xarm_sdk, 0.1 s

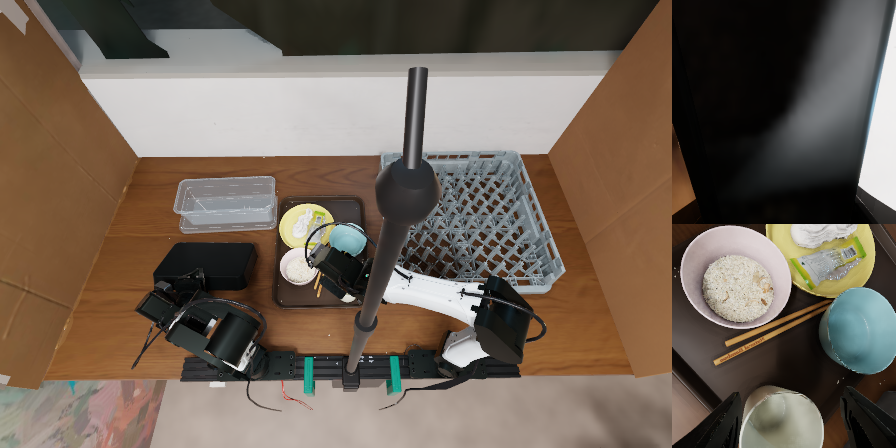R 223 45 154, 53 27 -81, 74 -61 28, 56. L 233 425 95, 89 1 -46, 46 -1 89, 43. Camera -140 43 1006, 51 0 -86, -1 -100 0
right.set_servo_cartesian([223.5, 44.5, 154.2, 161.1, -31.6, 60.7])
right.set_gripper_position(520)
left.set_servo_cartesian([232.9, 424.9, 94.5, 117.5, -0.9, 90.3])
left.set_gripper_position(399)

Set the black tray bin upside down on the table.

right.set_servo_cartesian([201.8, 41.8, 145.6, 170.5, -29.2, 50.5])
right.set_gripper_position(527)
left.set_servo_cartesian([231.4, 424.0, 86.8, 118.1, 0.0, 90.8])
left.set_gripper_position(0)
